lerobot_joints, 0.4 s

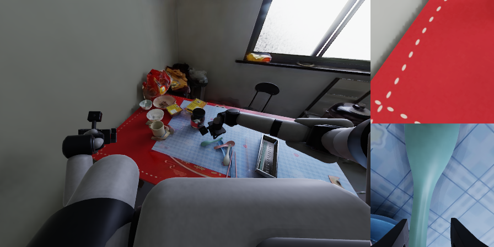R joints -42 37 -60 -95 -31 23 -72, 508 -120 69, 1 1 -100, 93 37 1, 26. L joints 28 28 51 -147 21 74 -16, 410 468 200, 70 33 -63, 25 -94 -22, 89. Torso joints 650. Base. Camera 61 59 627, 71 1 -71, 1 -100 0
{"right_j1.pos": -41.6, "right_j2.pos": 37.5, "right_j3.pos": -59.9, "right_j4.pos": -95.1, "right_j5.pos": -31.3, "right_j6.pos": 23.2, "right_j7.pos": -71.8, "right_grip.pos": 29, "left_j1.pos": 28.4, "left_j2.pos": 28.2, "left_j3.pos": 50.5, "left_j4.pos": -146.6, "left_j5.pos": 20.9, "left_j6.pos": 73.6, "left_j7.pos": -15.8, "left_grip.pos": 99, "t1.pos": 650.5, "forward.pos": 0.0, "left.pos": 0.0, "turn_left.pos": 0.0}

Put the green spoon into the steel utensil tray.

{"right_j1.pos": -40.5, "right_j2.pos": 36.6, "right_j3.pos": -59.9, "right_j4.pos": -93.3, "right_j5.pos": -32.1, "right_j6.pos": 23.2, "right_j7.pos": -71.3, "right_grip.pos": 30, "left_j1.pos": 28.4, "left_j2.pos": 28.2, "left_j3.pos": 50.5, "left_j4.pos": -146.6, "left_j5.pos": 20.9, "left_j6.pos": 73.6, "left_j7.pos": -15.8, "left_grip.pos": 99, "t1.pos": 650.5, "forward.pos": 0.0, "left.pos": 0.0, "turn_left.pos": 0.0}
